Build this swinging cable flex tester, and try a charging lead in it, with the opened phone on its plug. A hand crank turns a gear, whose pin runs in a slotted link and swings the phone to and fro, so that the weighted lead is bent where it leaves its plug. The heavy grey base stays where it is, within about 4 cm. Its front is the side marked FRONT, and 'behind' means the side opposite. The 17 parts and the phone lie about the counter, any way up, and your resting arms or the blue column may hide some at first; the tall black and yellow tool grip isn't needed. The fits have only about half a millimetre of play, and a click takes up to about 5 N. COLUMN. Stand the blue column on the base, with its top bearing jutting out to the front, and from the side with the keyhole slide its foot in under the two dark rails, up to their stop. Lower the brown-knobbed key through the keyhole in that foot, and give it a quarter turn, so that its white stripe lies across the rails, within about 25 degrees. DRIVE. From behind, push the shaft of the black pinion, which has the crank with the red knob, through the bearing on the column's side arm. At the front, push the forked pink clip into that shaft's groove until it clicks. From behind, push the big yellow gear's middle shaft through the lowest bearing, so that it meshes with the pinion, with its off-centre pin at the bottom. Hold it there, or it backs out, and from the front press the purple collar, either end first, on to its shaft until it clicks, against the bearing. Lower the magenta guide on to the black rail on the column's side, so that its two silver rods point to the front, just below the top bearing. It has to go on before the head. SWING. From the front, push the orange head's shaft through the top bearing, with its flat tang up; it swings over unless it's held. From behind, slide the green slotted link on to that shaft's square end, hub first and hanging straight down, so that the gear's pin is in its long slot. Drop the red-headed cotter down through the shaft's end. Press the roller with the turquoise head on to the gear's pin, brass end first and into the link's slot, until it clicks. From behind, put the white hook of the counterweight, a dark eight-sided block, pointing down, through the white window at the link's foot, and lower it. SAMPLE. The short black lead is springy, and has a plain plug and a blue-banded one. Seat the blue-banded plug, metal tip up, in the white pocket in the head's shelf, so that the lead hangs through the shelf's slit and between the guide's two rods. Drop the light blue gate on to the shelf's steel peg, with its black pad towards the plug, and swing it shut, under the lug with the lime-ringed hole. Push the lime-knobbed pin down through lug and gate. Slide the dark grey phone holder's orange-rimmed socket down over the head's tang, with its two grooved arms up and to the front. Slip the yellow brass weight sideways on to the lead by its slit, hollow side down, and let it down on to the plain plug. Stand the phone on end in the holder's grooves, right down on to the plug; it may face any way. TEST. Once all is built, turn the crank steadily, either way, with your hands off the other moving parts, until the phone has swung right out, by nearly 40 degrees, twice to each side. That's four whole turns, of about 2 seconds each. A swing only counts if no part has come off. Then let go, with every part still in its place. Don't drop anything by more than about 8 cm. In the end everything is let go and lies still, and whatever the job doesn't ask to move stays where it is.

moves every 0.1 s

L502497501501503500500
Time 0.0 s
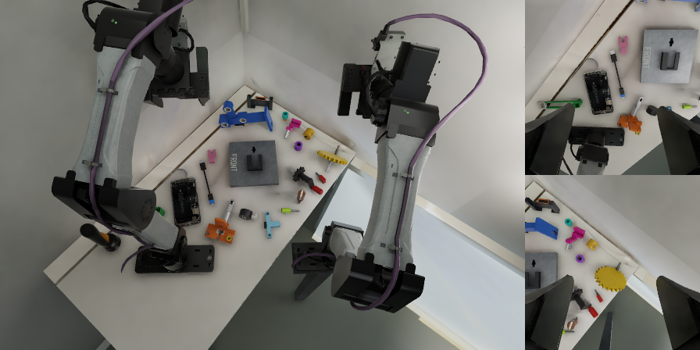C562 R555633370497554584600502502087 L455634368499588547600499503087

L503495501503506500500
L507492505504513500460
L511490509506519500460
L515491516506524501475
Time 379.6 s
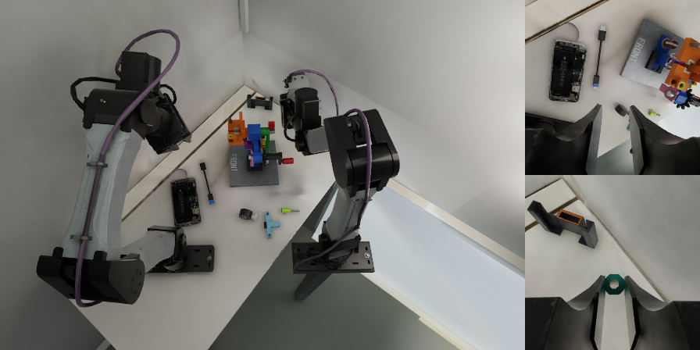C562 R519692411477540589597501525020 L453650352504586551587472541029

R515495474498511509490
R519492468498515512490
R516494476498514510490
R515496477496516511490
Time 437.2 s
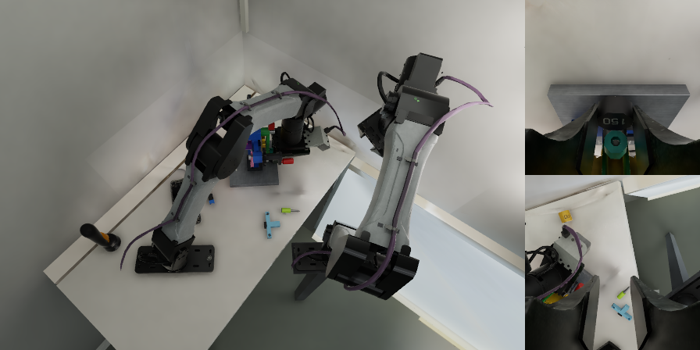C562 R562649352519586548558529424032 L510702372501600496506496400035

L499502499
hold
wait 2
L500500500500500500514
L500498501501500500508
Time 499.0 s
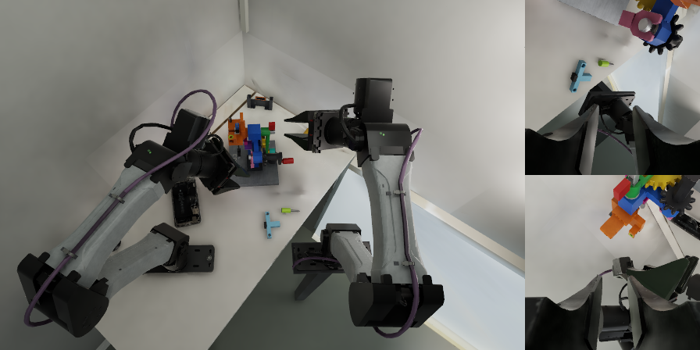C562 R514640355444560557499568427026 L488669337549579537567439541035

L516506500524522505500
L517505500524523505500
L518504500523523505500
L518504500523523504500
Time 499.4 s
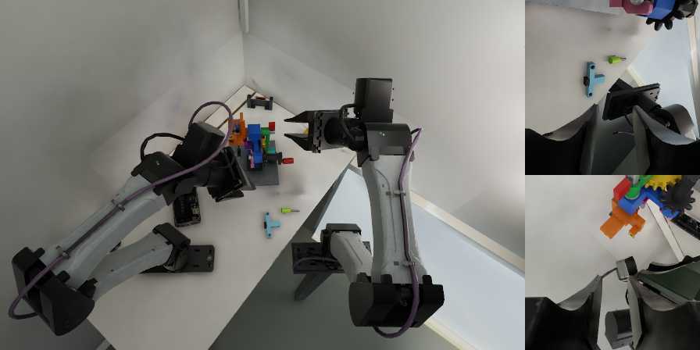C562 R514640355444560557499568427026 L491673332552577537578440515035

L518504500523523504500
L518504501523524504500
L519503501522524503500
L519504501522524503500
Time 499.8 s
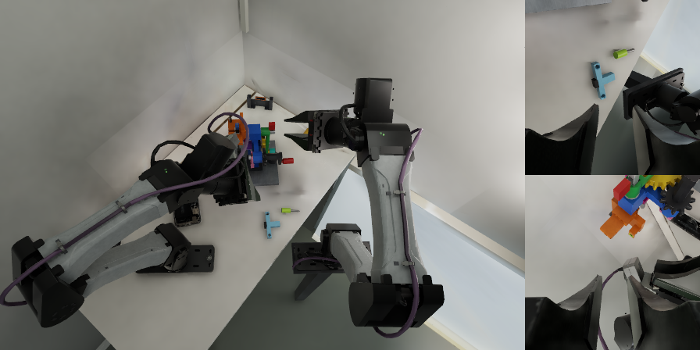C562 R514640355444560557499568427026 L494677329556575535582445488035

L519505501521525504500
L520506501520525504500
L520506501520525504500
L520508500519525504500
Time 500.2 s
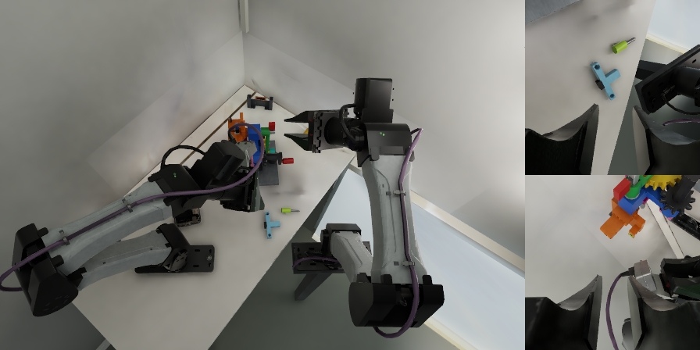C562 R514640355444560557499568427026 L497681326559575531580453462035

L520507500519526503500
L520506501519526503500
L521506501519526502500
L521506500518527502500
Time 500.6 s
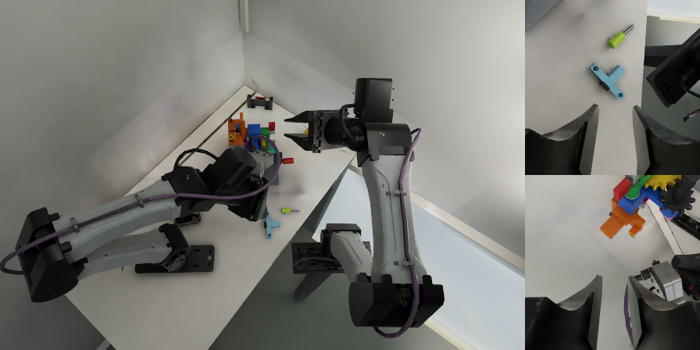C562 R514640355444560557499568427026 L500686324559576525571465439035

L521507500518527502500
L521507500517527502500
L521507499517528502500
L520507499516529502500
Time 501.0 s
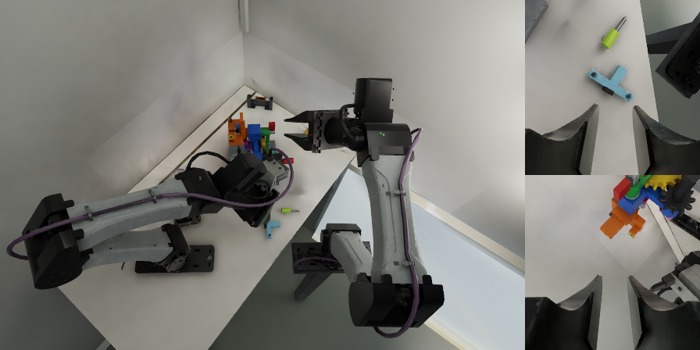C562 R514640355444560557499568427026 L502690323559578520557478421035

L520507499516529501500
L521506498515529500500
L521505498513528500500
L519503498510524499500
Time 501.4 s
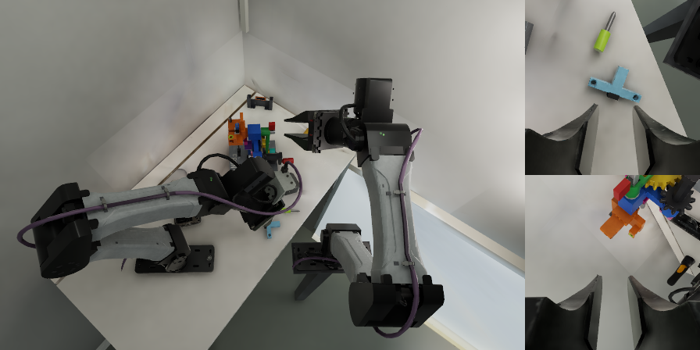C562 R514640355444560557499568427026 L503694322557581515538490408035

L519502498509523498500
L520500498509523497500
L521500498509522497500
L521499498508521497500
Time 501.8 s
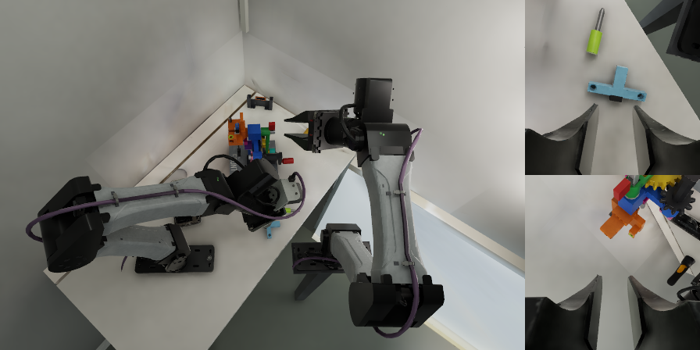C562 R514640355444560557499568427026 L504696322556583510523496403035

L521498498508519496500
L521495499506515495500
L520493499504511494500
L519492499503509494500
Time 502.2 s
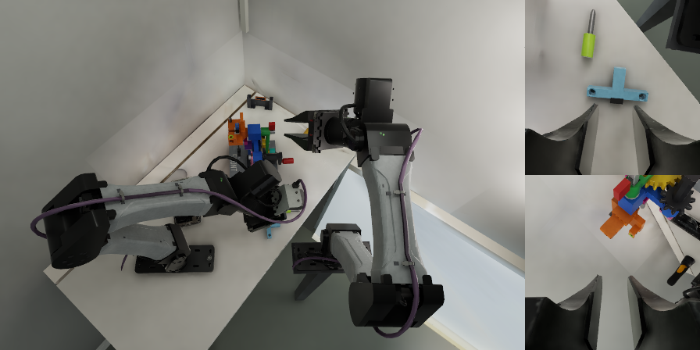C562 R514640355444560557499568427026 L504698322555583508514500401035

L519492499502507494500
L519492499502507494500
L519492499502506494500
L517492500502505494500
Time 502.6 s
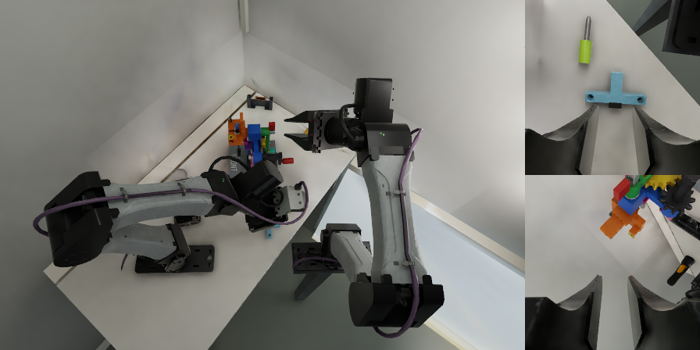C562 R514640355444560557499568427026 L506697321557582506510501401035

L513492501502503495500
L508494501501502497500
L504497500
hold
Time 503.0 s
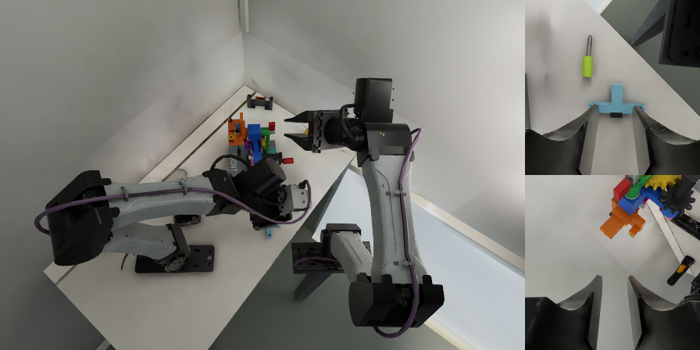C562 R514640355444560557499568427026 L509695322560580506508502400035

hold
L498501500
L498501500
L498501500
L498501500
L498501500
L498501500
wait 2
L499504500
L500508500499499502500
L502515500500499503500
L504518500500499503500
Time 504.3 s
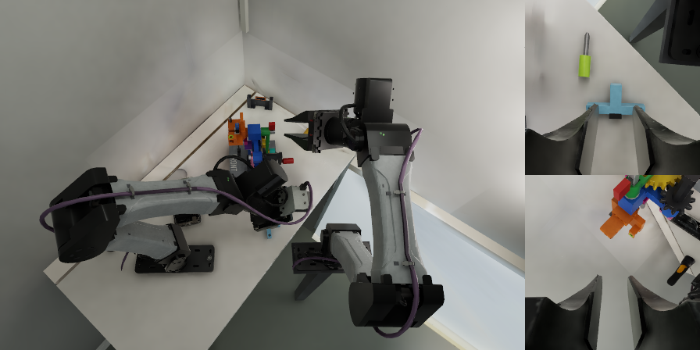C562 R514640355444560557499568427026 L509698321558581505507501400035

L505515501
L504514502501499501500
L503514502
L501515501
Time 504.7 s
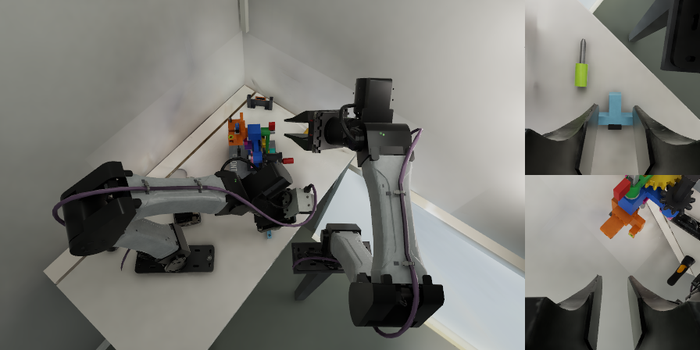C562 R514640355444560557499568427026 L511701322557582504506500400035

L500513501
L498514501
L498515501
L497515501
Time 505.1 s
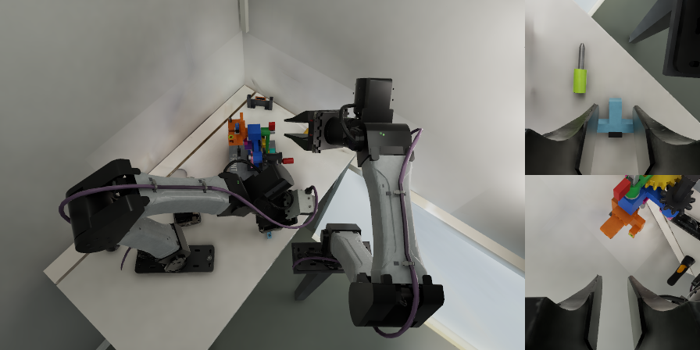C562 R514640355444560557499568427026 L512703322558582504506500400035

L496513501501498501500
L496511501
L496510500501498501500
L495509500501497502500
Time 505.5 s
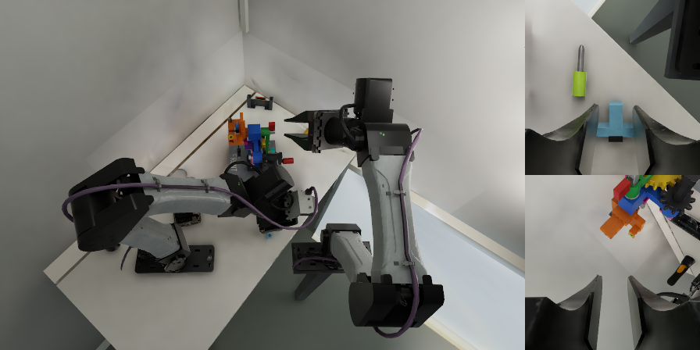C562 R514640355444560557499568427026 L513704322558581504506501400035

L495509500501498502500
L494508501501497502500
L494508501501497502500
L495507501501497502500
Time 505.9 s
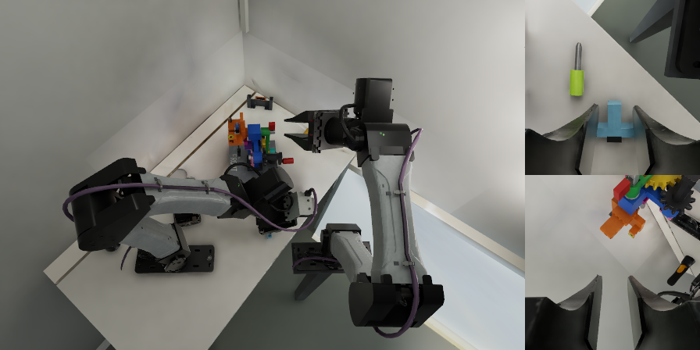C562 R514640355444560557499568427026 L512705321557582504506501400036

L497505501
L499502501
hold
hold
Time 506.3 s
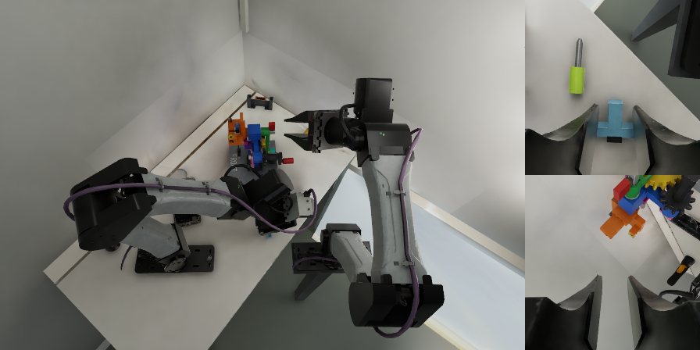C562 R514640355444560557499568427026 L512706322557582506508502400036

hold
hold
L499500500500501500465
L499500500500501500465
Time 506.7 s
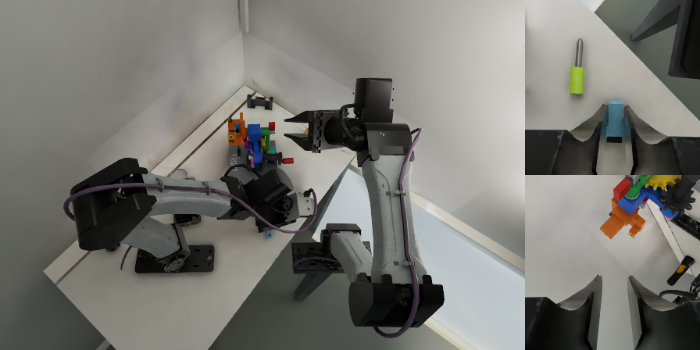C562 R514640355444560557499568427026 L512706322557582506508502400016

L500500500500501500483
L500500500500500500488
L500500500500500500488
L500500500500500500488
L499493500
L499485500
L499474500
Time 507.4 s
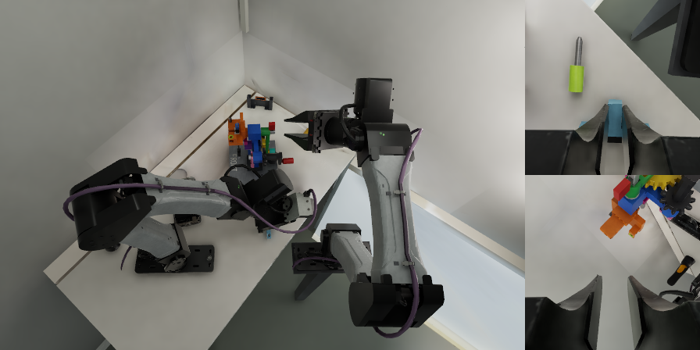C562 R514640355444560557499568427026 L511706321556583506508501400014

L500463500
L502466501
L500477501
L496490499
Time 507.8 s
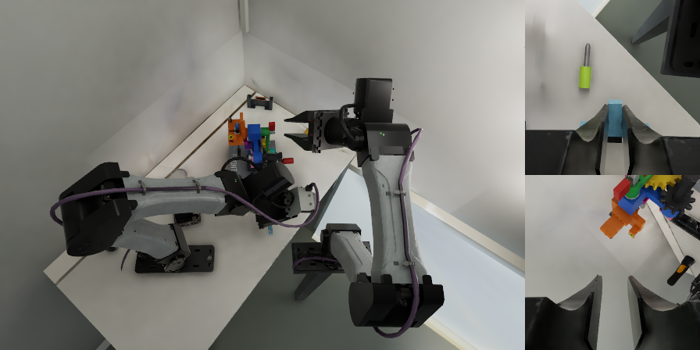C562 R514640355444560557499568427026 L512699322557582506508502400014

L497493499
L499492500
L501491501
L502491501
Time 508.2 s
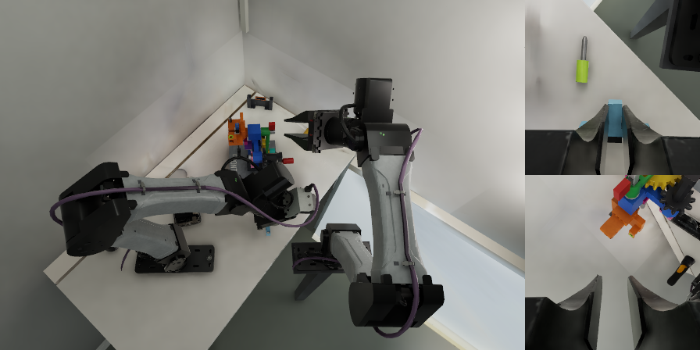C562 R514640355444560557499568427026 L511698321555583506508501400014

L503492501
L502495501
L501498501
hold
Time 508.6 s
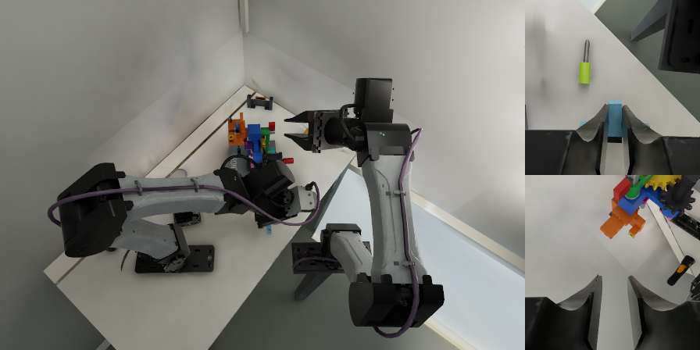C562 R514640355444560557499568427026 L511697322556582506508502400014

hold
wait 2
R498499494500499500500 L492499506502497499490
R497498489500497500500 L484498512503494499490
R491500478499494500500 L472497519506489497490
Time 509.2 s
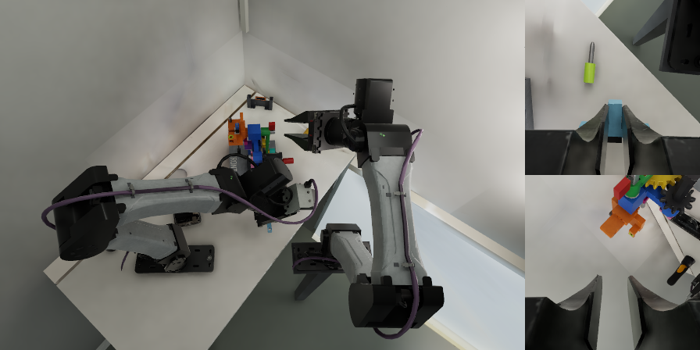C562 R514639354444560557499568427026 L511694323559580509511504401014

R485503468499491500500 L460502523508485498490
R485504469499491500500 L462508518507487500490
R485508472498491500500 L463507520508485499490
R488512478496493500500 L463506523509483496490
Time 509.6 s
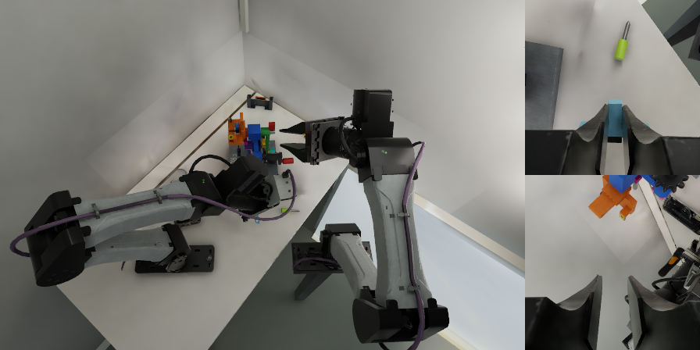C562 R510638346440558555504571429026 L501691329562575525525512404014

R489513481496494500500 L459504528510481493490
R491513484496495500500 L461501530511481491490
R494510488496497500500 L464499531511481490490
R496508491496498500500 L465499530510482490490
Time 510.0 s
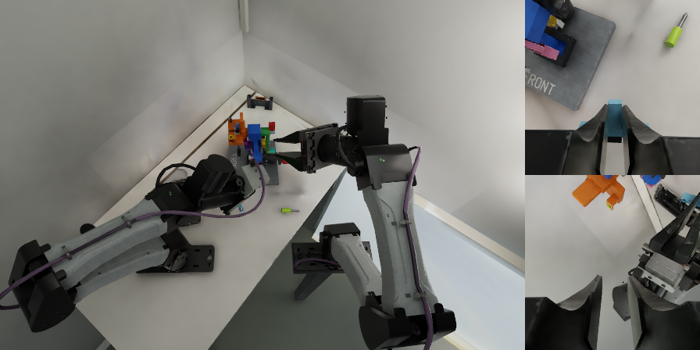C562 R508640342437558551508570429026 L487689338561563548548518414014

R498508494496499499500 L467497531509483491490
R499508495497500499500 L470495531507484492490
R499507495497500499500 L482497522504491494490
R500507496497500499500 L485499522500492495490
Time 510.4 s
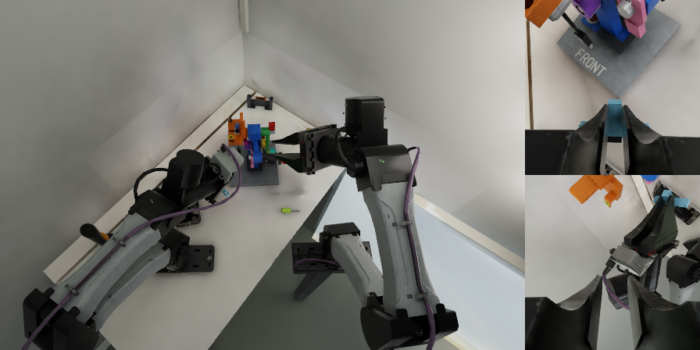C562 R507640341436558550508570429026 L475686348552555565568520429014

R500507497497500499500 L484496525498492494490
R501507497497501499500 L485494526498492494490
R501505498 L487488531497491494490
R501502499 L489481536497491494490
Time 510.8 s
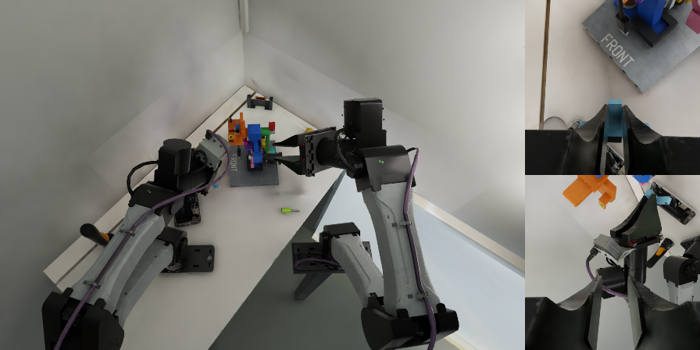C562 R507642341437560549509568427026 L467687354543559568578513439014

L493482534498493494490
L489486537495490494490
L489492537492489494490
L493492530495491495490
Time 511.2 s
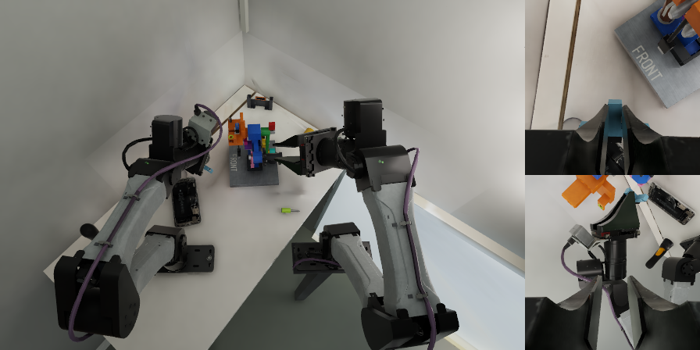C562 R507642340437560549509568427026 L461684364535565567586506449014

L494500529493489495490
L493506528491486496490
L492511533489481497490
L491518532489478499490
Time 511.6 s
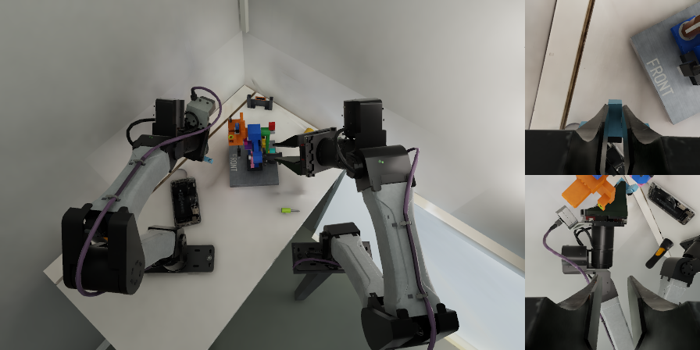C562 R507642340437560549509568427026 L459686372529573562592498460014

L491525526490475501490
L492527523492475502490
L496520518496481502490
L498516515498483502490
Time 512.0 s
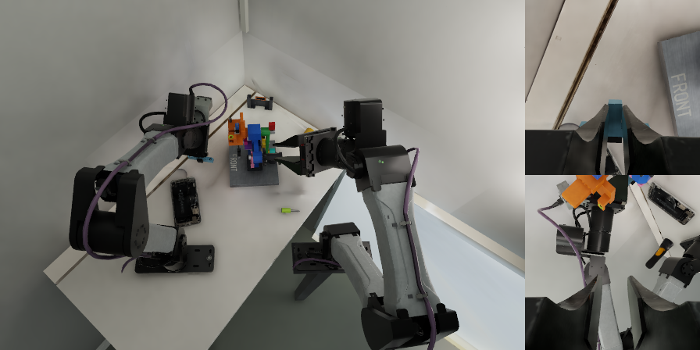C562 R507642340437560549509568427026 L457695375515581557598496480014

L499514515500485502490
L500514514500486502490
L499515512500487502490
L499512511500489501490
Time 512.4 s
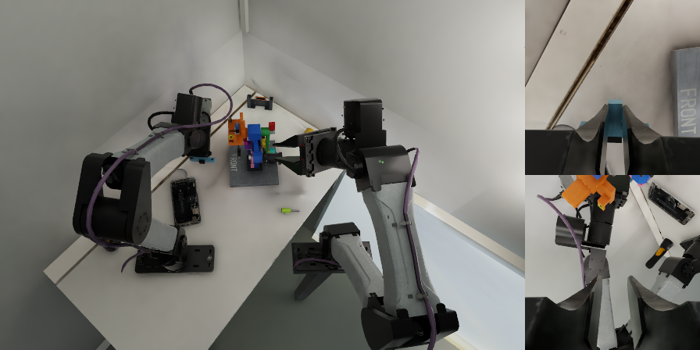C562 R507642340437560549509568427026 L456699376506583555600498491014

L500508511501492501490
L501508510501493501490
L501509509501493501490
L501512508500493501490
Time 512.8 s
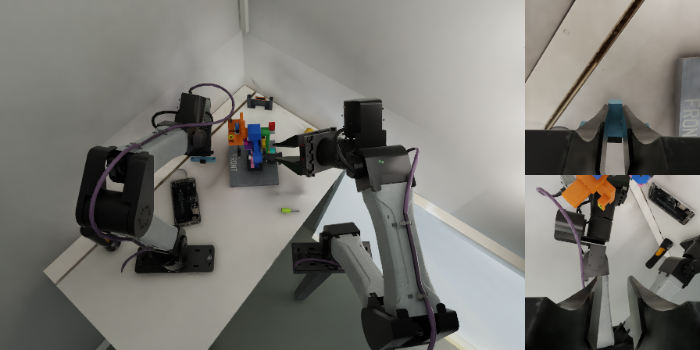C562 R507642340437560549509568427026 L456701377502584555600499497014

L501512507500493501490
L501508507501495501490
L501505507502496501490
L501504508502497501490
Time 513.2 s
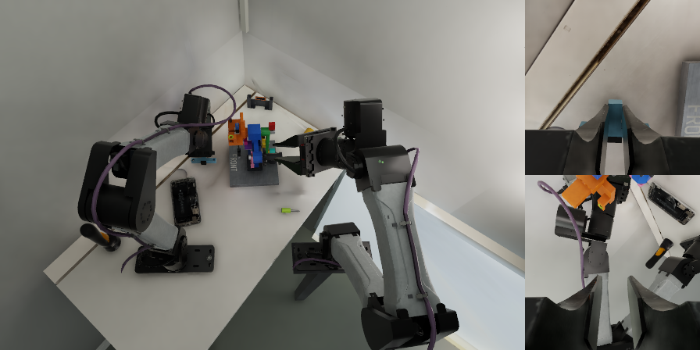C562 R507642340437560549509568427026 L456702378500584554600500501014

L501504507
L501504507
L501504506
L501504505
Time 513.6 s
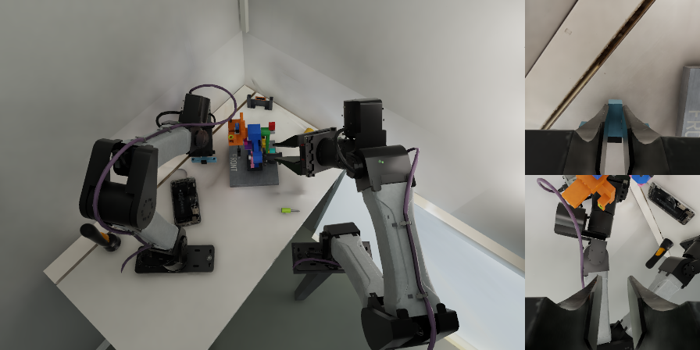C562 R507642340437560549509568427026 L456703379499584554600501502014

L501502503
L501500502
hold
hold
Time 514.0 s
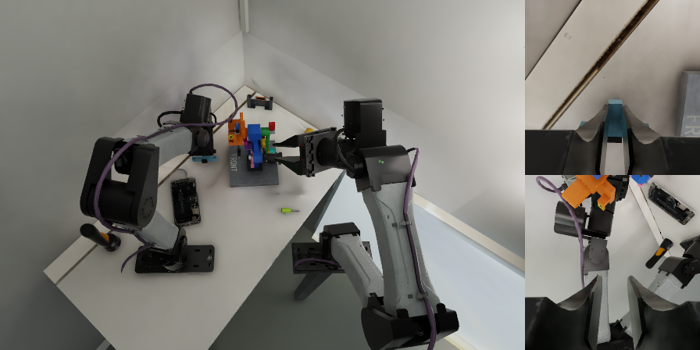C562 R507642340437560549509568427026 L456703379498583555600501503014

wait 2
L500502499
L500504499
L500507500501500500490
L500509500
L500509498
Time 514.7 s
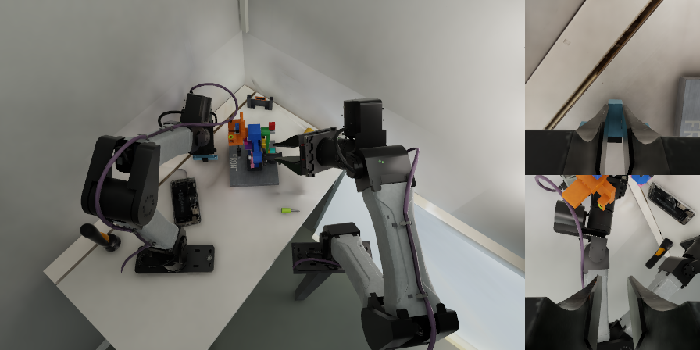C562 R507642340437560549509568427026 L457703381498582557600500503014

L499511495
L498512492
L498512492
L498511491
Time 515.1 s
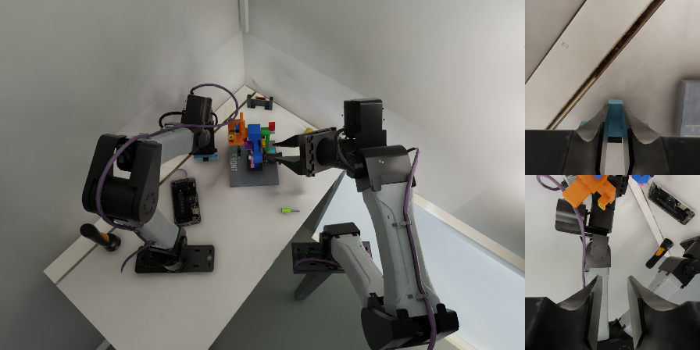C562 R507642340437560549509568427026 L457704382498582558600500503014

L498510492
L498510491
L497509491
L497509491
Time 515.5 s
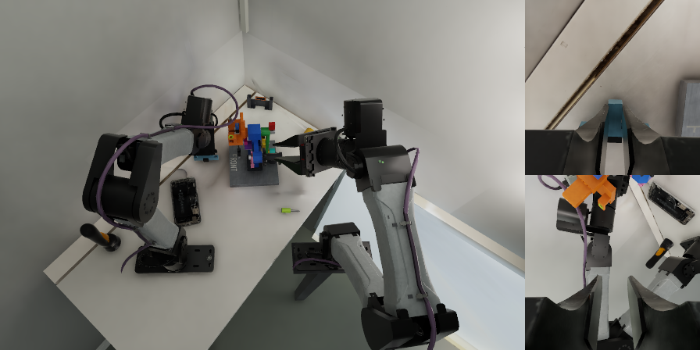C562 R507642340437560549509568427026 L457705381498582557600500503014

L498507492498500500514
L499504496499500500514
L499502498499500500512
hold
